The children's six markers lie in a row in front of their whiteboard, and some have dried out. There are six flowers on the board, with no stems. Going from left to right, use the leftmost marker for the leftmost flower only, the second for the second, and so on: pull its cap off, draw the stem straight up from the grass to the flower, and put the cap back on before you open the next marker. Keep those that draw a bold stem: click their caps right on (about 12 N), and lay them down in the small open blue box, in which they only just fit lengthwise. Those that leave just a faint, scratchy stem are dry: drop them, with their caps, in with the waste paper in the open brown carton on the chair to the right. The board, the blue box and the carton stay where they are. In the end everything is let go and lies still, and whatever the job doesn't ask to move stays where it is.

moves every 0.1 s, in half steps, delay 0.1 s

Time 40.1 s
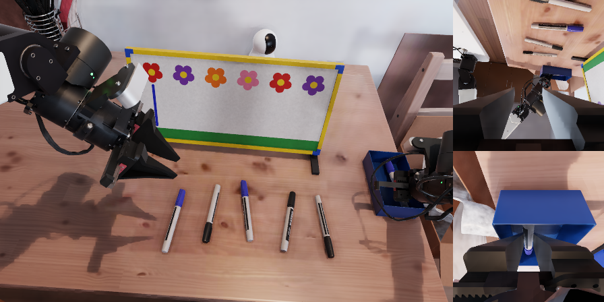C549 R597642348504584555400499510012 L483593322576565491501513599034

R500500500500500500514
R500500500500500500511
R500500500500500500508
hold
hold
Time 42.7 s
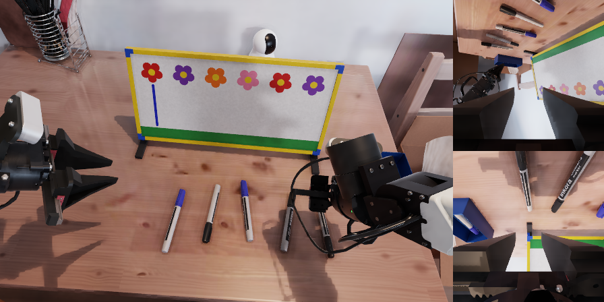C549 R551624332508579561401501513036 L460593321577553537455502589034

R430496492503508501500 L472496504507482496500
R430498492503508501500 L474496505507484496500
R431498490503506501500 L474496505506484494500
R431498490503506501500 L473496503506484494500
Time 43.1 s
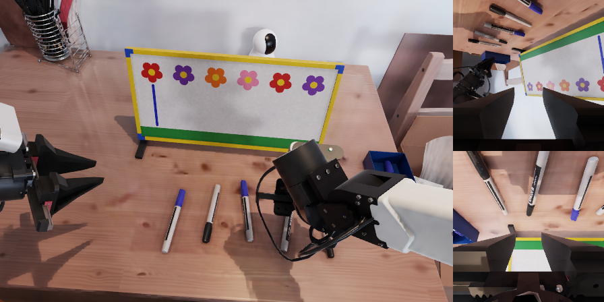C549 R536624330509579561401501514036 L455593320573549547446501584034

R431498490503506501500 L473494503507482496500
R430500492503506501500 L473496503507482496500
R431498490503506501500 L472496504507482496500
R431498490504506499500 L472496504507482496500
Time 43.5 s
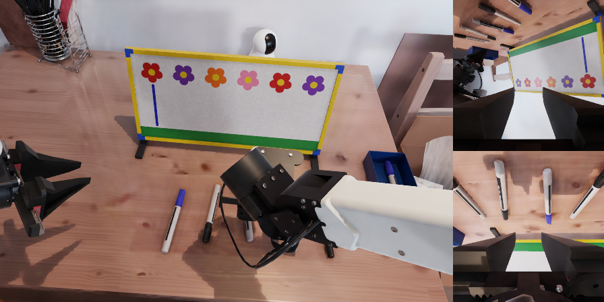C549 R521625328509578561401500514036 L450593320569545556437500578034

R431498490503506498500 L471494503507484496500
R431500490503506498500 L471494503507484496500
R433500489502506499500 L472496502507484496500
R433498489503506501500 L473496503509484496500
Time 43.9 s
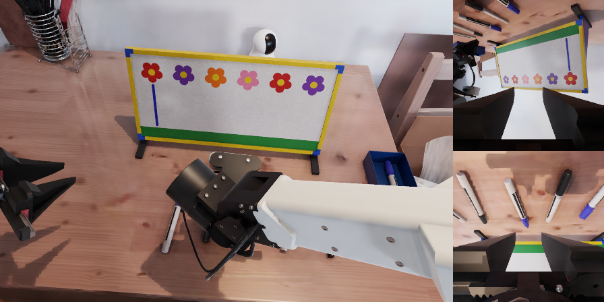C549 R506626327510578562401501515036 L444594320564541565429500570034

R433498489 L472494504509482496500
R433500489503504498500 L471494503507482496500
R437500489503504498500 L472494502507484496500
R447500489502504496500 L477494501505486497500
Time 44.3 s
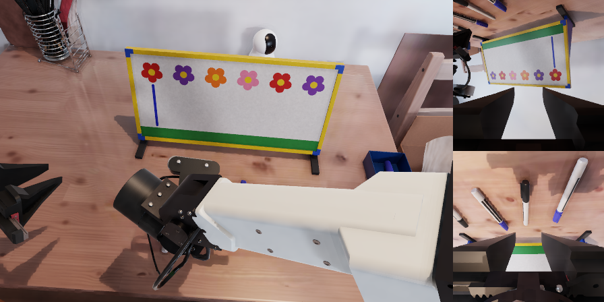C549 R492626325510578562401500516036 L439594320558537573422499562034

R462498494502504496500 L482494502506488498500
R472504497502504496500 L483494504506490498500
R477510498 L482496505506490498500
R482510498 L483494504504492499500
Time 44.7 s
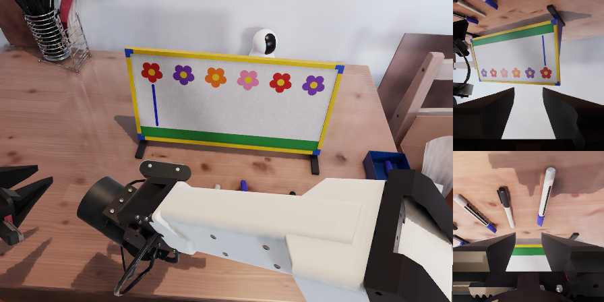C549 R483627324511578562401500517036 L436594320553534577418499557034

R487508499 L488494503504492499500
R488504501 L489494502504494499500
R490504499 L489496502503494498500
R490504499 L489496502503494498500
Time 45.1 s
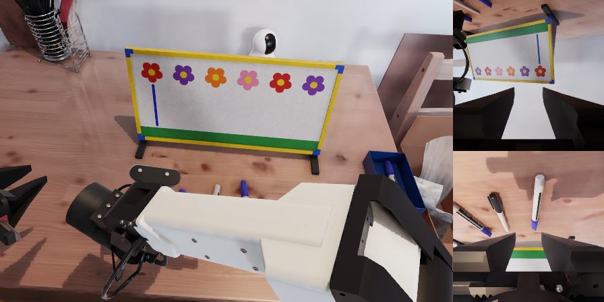C549 R480630323511578562401500517036 L434594320551533580416500554034

R491504501 L491494501504494499500
R493502500 L492494503503494501500
L495494503
L495496503
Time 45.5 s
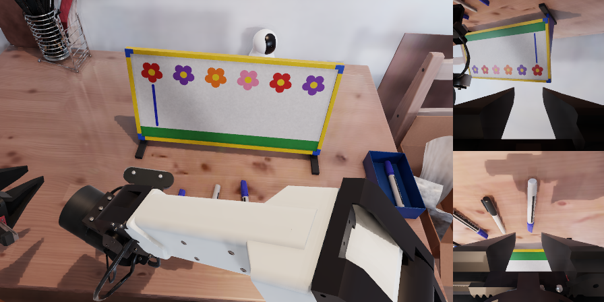C549 R477631323511578562402500517036 L433594319549532581414501552034

L493496504
L495496503
L495496503
L497496502
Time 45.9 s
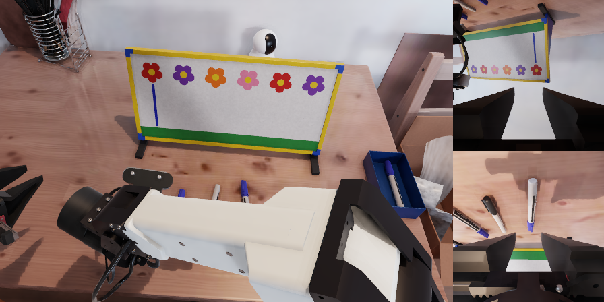C549 R478631323512577563402501518036 L432593320548532582414500551034

hold
hold
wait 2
R499522503
R501542504503500501500
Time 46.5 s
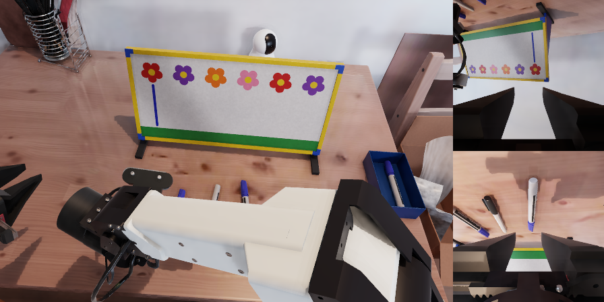C549 R478631323512577563402501518036 L432593320548531582414500550034

R502554506
R500552507
R498546508
R501544509
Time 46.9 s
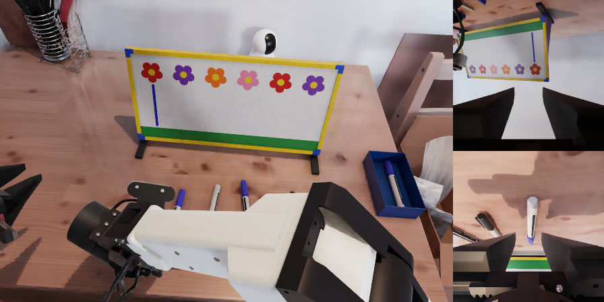C549 R478640324512576564402501518036 L432593320548531582414500550034

R502530506500500500495
R502518503500500500495
R501508502500500500493
R501504502500500500495
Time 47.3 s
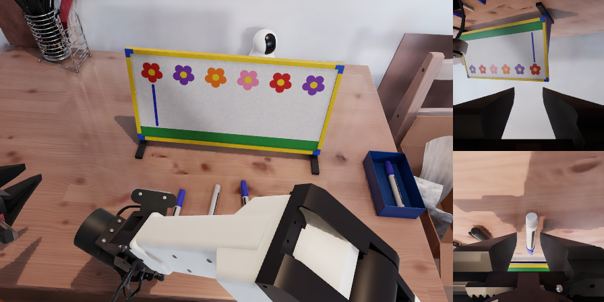C549 R478645324512576564402500518032 L432593320548531582414500550034

R504504502
R504502502
hold
hold
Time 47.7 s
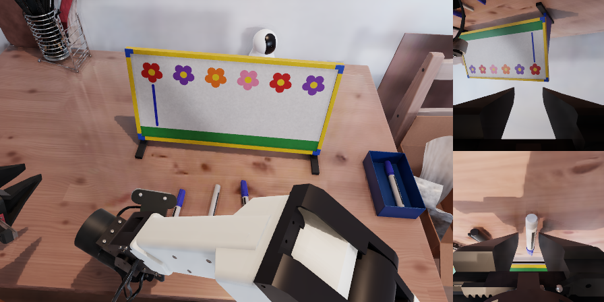C549 R478645325512576564402500519028 L432593320548531582414500550034

R503502501499498498472
R502502499499498498472
R499502498497500499486
R499502498498500501489
